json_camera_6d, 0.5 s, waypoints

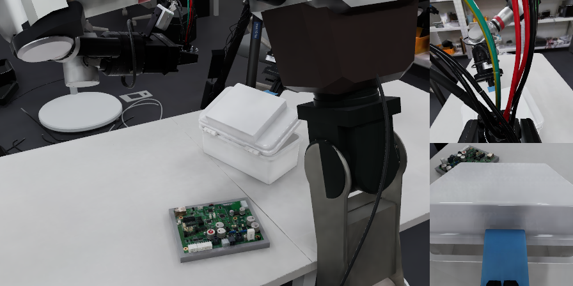R 159 -126 1261, -51 85 -15, -74 -34 58, 0. L -61 -196 1015, 85 -10 51, 49 48 -73, 35. Camera 691, 0 -86 -52
{"right": {"position": [0.159, -0.126, 1.261], "rotation": [-0.434, -0.408, -0.803, -0.743, -0.343, 0.575], "gripper": 0.000}, "left": {"position": [-0.061, -0.196, 1.015], "rotation": [0.175, -0.873, -0.456, 0.489, 0.479, -0.729], "gripper": 0.035}}

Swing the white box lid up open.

{"right": {"position": [0.107, -0.173, 1.165], "rotation": [-0.368, -0.502, -0.783, -0.744, -0.346, 0.572], "gripper": 0.000}, "left": {"position": [-0.056, -0.197, 1.011], "rotation": [0.133, -0.889, -0.439, 0.515, 0.440, -0.736], "gripper": 0.024}}
